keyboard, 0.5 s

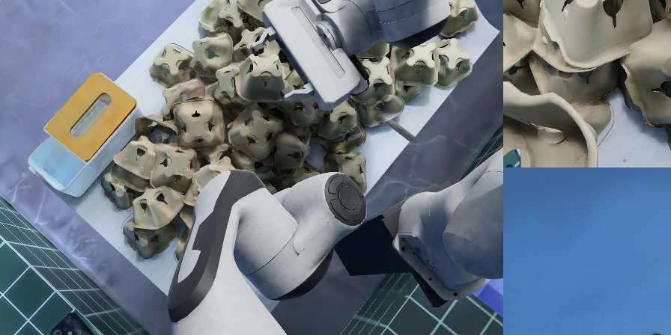R 34 700 328, -86 0 -51, -51 1 86, 78. L -1 837 84, -42 91 -6, 89 42 18, 2. Camera 1010, 0 97 24, 100 0 0

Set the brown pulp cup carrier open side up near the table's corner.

R> d1 r1 w1 L> d1 f88 s85 x2
